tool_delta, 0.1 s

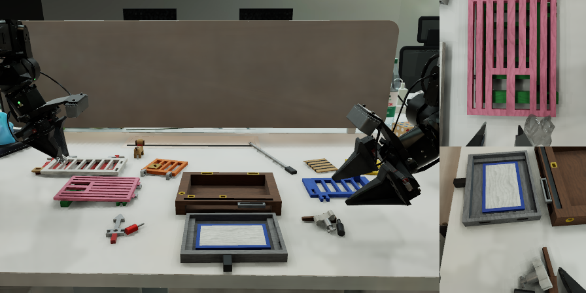R 198 248 529, -82 57 6, 8 1 100, 90. L -320 254 701, 40 91 7, 1 7 -100, 23. Camera 343, 0 32 95, 100 0 0

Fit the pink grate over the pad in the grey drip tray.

R500500500 L500501524496501497499
